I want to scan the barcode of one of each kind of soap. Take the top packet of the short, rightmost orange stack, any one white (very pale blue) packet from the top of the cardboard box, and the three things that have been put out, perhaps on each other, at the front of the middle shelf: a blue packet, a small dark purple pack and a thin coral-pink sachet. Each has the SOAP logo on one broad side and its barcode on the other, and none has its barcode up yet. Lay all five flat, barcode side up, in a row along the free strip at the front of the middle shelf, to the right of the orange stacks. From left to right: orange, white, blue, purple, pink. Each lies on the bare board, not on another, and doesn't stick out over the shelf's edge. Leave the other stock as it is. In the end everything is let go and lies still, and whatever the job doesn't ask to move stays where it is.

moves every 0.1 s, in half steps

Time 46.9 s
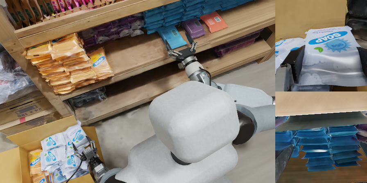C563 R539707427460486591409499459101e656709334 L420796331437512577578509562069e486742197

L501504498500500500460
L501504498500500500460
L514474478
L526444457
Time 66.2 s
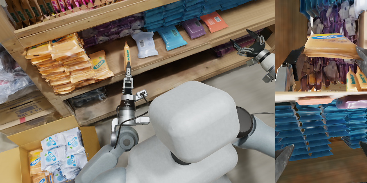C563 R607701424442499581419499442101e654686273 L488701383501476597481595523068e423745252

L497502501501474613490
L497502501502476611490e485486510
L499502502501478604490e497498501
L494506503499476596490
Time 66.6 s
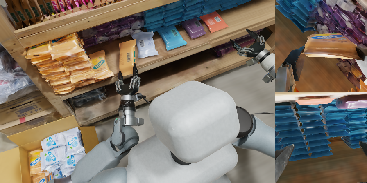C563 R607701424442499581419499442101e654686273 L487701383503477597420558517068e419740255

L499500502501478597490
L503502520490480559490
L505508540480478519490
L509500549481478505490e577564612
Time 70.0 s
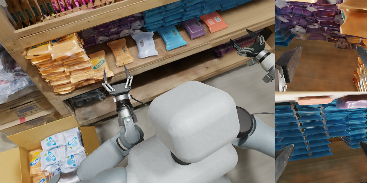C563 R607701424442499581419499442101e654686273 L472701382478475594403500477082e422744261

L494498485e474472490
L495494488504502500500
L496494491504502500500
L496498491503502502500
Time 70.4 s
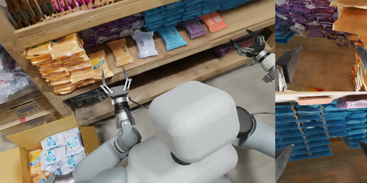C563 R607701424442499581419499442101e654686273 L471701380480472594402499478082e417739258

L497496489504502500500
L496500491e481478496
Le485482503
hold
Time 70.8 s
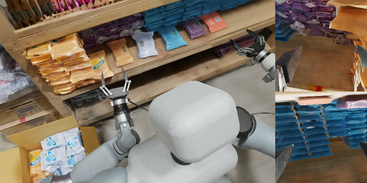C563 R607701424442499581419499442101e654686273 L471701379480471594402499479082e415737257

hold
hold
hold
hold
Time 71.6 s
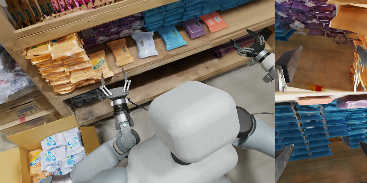C563 R607701424442499581419499442101e654686273 L471701378480471594402500479082e415737257

hold
hold
hold
hold
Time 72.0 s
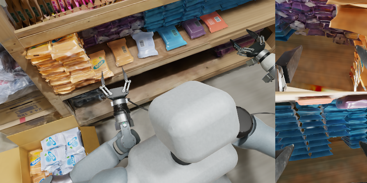C563 R607701424442499581419499442101e654686273 L471701378480471594402500479082e415737258

done
